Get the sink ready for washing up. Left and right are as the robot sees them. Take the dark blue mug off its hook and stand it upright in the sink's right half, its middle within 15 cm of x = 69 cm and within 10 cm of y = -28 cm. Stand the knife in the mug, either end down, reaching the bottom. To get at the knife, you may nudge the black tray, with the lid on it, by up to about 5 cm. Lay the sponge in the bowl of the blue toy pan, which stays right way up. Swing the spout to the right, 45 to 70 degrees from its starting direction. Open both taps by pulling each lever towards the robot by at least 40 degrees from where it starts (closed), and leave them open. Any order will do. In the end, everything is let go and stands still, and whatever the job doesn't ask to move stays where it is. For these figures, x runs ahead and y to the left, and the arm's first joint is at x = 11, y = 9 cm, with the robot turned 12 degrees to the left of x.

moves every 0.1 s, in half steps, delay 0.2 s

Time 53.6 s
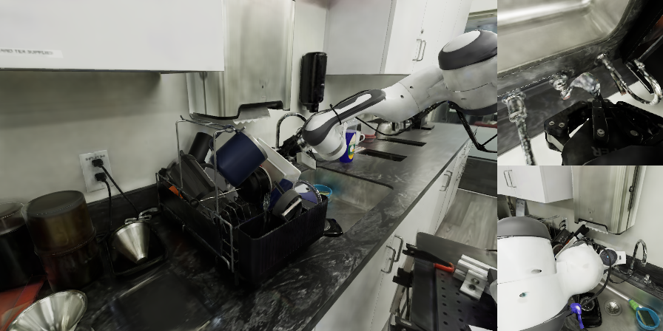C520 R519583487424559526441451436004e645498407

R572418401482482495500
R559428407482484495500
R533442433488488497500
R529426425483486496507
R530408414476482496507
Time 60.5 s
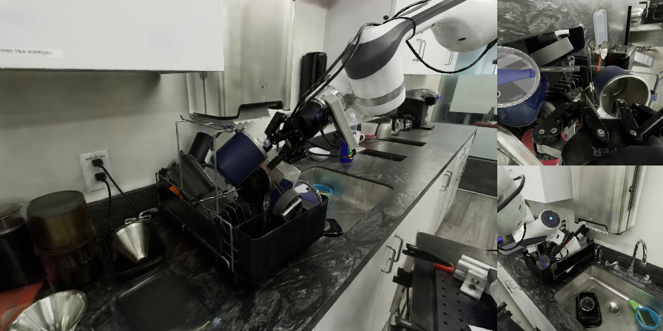C520 R509547384426560468446420474042e658461383

R462498489
R463496490
R468492490
R472490491
R476488493496500502460
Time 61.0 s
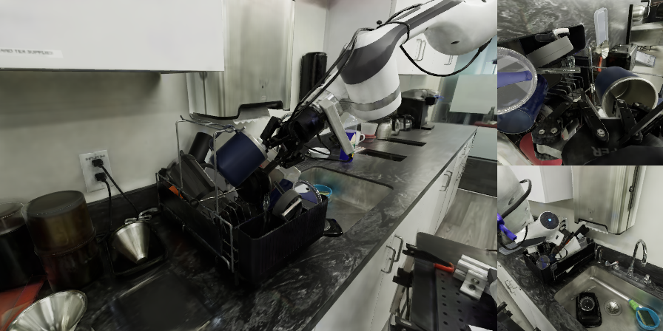C520 R507549383426560468446420475042e655462385

R477488494496500502460
R478488493494500501463
R477488491494498501472
R485494490496498499482
R493498493496498499491
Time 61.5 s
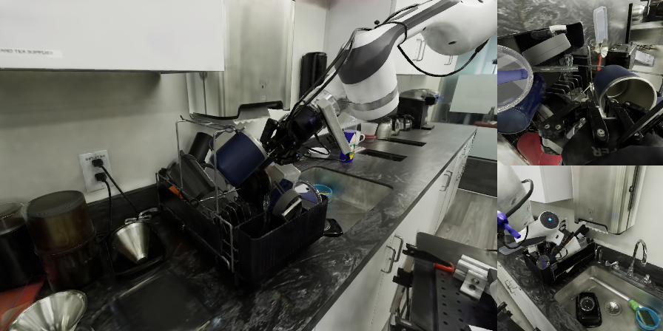C520 R505548383426559469446419475009e654462386

R497502493496498499494
R498502492497498498494
R498502492498498499494
R498502492
R498502492
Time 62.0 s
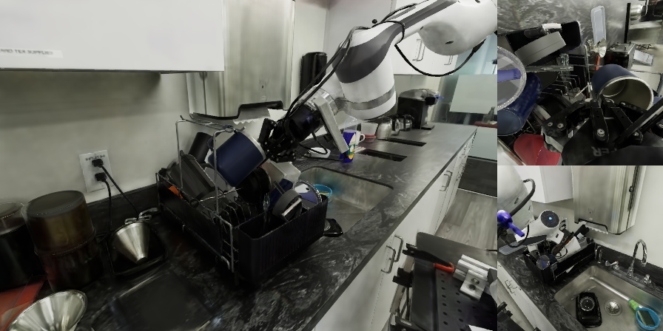C520 R504548383426559468446419476007e653462386

R498502492
R498502492
R498502492
R500502493
R500502493
R500502493
R500502493
R500502493
R500502493
R500502493
R500492500503486492494
R502482508509476487494
R502474518516468480494
R504468527521464476494
R504466529525462474494
R504464529526462472494
